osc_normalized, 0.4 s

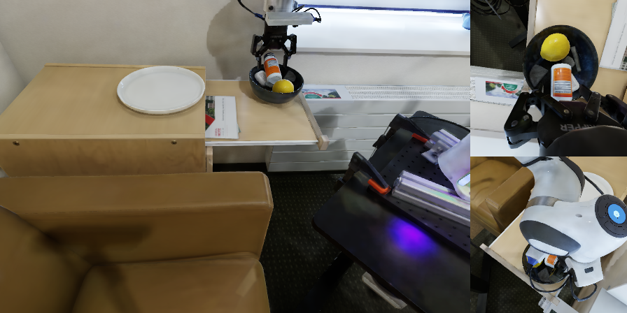R 614 -68 79, -16 10 -98, 55 83 -1, 84. Camera 104 627 501, 48 -51 -71, -69 -72 6

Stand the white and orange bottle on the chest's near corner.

[-0.001, -0.002, -0.003, -0.003, 0.005, -0.007, 0.03]
